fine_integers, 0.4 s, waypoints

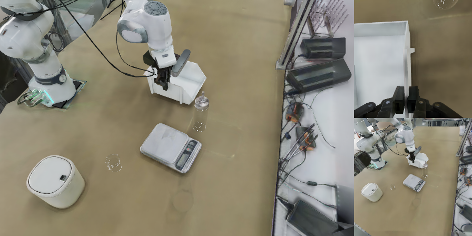R 497 111 100, 2 11 -99, -13 -99 -11, 3. Camera 779 -587 836, -20 58 -79, 95 31 -1
49675,11135,9980,-30255,2025,-123,317

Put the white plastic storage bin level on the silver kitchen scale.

47512,-4174,15940,-30242,2204,-148,4
